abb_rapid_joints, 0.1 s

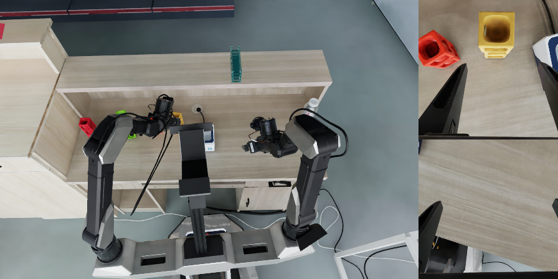R joints 14 95 -26 -30 -2 -1, 326 -256 140, 54 18 -82, 22 -97 -6, 106. L joints -33 118 -79 -3 17 -6, 460 91 175, 62 -20 -76, -31 -95 0, 65. Camera -190 -30 1108, 50 -3 -87, -10 -99 -2
T_ROB_R: MoveAbsJ [14.1,95.0,-25.9,-30.3,-1.7,-1.2], vmax, fine, tool0;
T_ROB_R: g_MoveTo 106.0;
T_ROB_L: MoveAbsJ [-33.5,117.5,-78.6,-3.2,16.6,-6.1], vmax, fine, tool0;
T_ROB_L: g_MoveTo 65.1;

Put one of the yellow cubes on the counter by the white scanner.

T_ROB_L: MoveAbsJ [-32.4,120.4,-80.6,-4.1,15.4,-5.1], vmax, fine, tool0;
T_ROB_L: g_MoveTo 64.4;
